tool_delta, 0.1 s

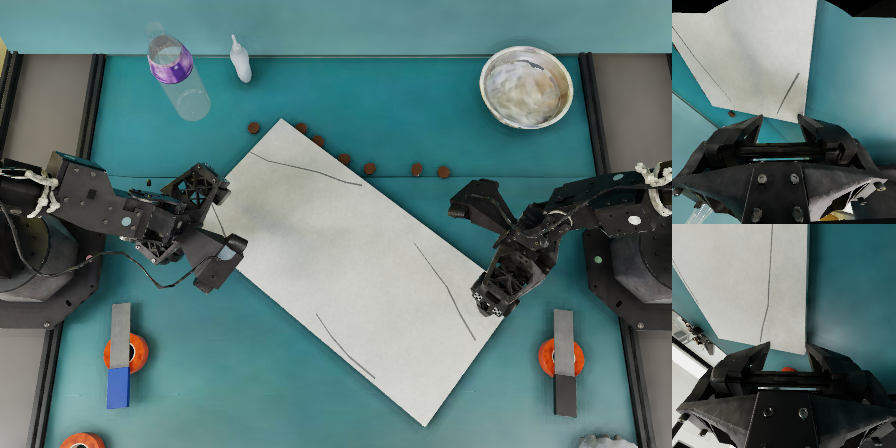R 232 757 124, -14 94 -32, 66 33 67, 61. L -209 750 251, 14 93 33, -63 34 -70, 61. Camera 792, -1 96 29, 100 1 0

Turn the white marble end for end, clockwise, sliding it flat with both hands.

R499502497499499500500 L499509498498499502500
